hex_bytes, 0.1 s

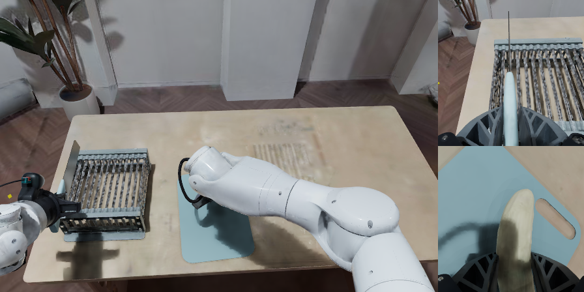R 10 818 537, 3 91 41, 66 -32 68, 26. L -356 677 426, -4 67 75, 100 1 5, 12. Camera 864, 2 75 66, 100 -2 0

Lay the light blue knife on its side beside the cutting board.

7D37CA7E97A3786947C56800800800800800800EBE
